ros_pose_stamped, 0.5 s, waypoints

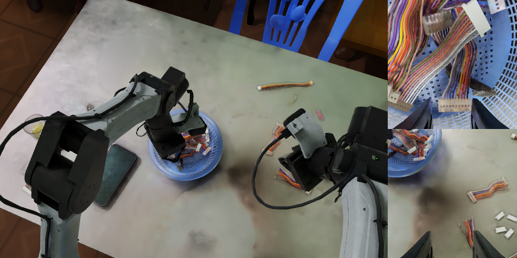R 262 -229 187, 43 38 -82, 65 -76 -2, 36. L 316 27 31, -19 -17 -97, -82 -51 25, 34. Camera 0 -42 872, 42 2 -91, 4 -100 0
right_pose: {position: {x: 0.2615, y: -0.2286, z: 0.1871}, orientation: {x: -0.896, y: -0.326, z: -0.279, w: 0.112}}
right_gripper: {position: 0.0356}
left_pose: {position: {x: 0.3160, y: 0.0274, z: 0.0310}, orientation: {x: 0.867, y: -0.481, z: -0.042, w: 0.121}}
left_gripper: {position: 0.0345}

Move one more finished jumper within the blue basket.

right_pose: {position: {x: 0.2614, y: -0.2284, z: 0.1874}, orientation: {x: -0.896, y: -0.326, z: -0.279, w: 0.112}}
left_pose: {position: {x: 0.3123, y: 0.0292, z: 0.0271}, orientation: {x: 0.868, y: -0.479, z: -0.048, w: 0.121}}
left_gripper: {position: 0.0348}
